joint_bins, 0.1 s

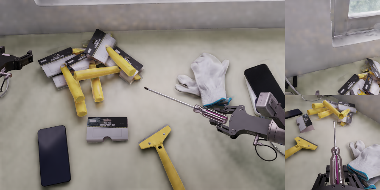R joints -14 42 -2 -94 22 1 53, 383 -192 58, 45 80 -40, 87 -49 0, 29. L joints -13 30 -4 -94 -13 52 -25, 569 339 142, 80 -19 -57, -24 -97 -1, 71. Camera 115 30 837, 41 -3 -91, -7 -100 0

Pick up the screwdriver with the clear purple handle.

137 125 121 116 125 148 121 0 128 128 128 128 128 128 128 255
